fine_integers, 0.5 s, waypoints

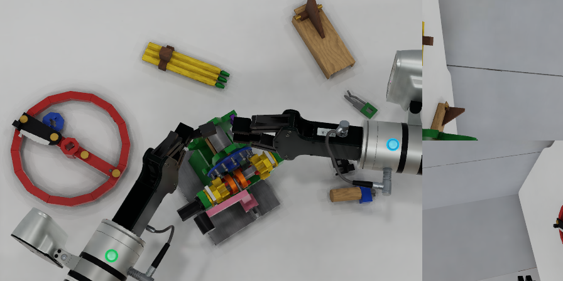R 372 3 216, 25 96 -10, -15 -7 -99, 20. L 376 74 212, 82 -57 -9, 16 6 99, 3. Camera 165 64 935, 27 -3 -96, -11 -99 0
37176,288,21599,-16433,3241,-929,1979,37630,7389,21161,14514,8901,6171,317

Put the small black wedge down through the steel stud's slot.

37667,3777,21397,-16310,3458,-1107,1950,37634,7389,21163,14520,8908,6168,0
